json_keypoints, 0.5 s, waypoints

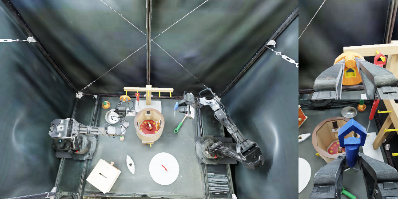R 186 -181 347, 5 83 -55, 100 -5 1, 17. L 253 149 311, 100 1 3, 1 -100 -3, 17. Camera -204 -17 1252, 44 0 -90, 3 -100 1
{"right": {"points": [180.3, -280.7, 413.2, 167.2, -179.6, 347.3, 204.5, -181.5, 347.5]}, "left": {"points": [132.8, 148.1, 307.5, 252.9, 130.6, 310.4, 252.6, 167.2, 311.6]}}

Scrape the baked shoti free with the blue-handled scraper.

{"right": {"points": [190.4, -295.1, 414.0, 168.1, -195.1, 350.8, 187.9, -193.1, 350.2]}, "left": {"points": [133.2, 145.3, 311.1, 253.1, 136.1, 316.2, 253.0, 156.1, 316.5]}}
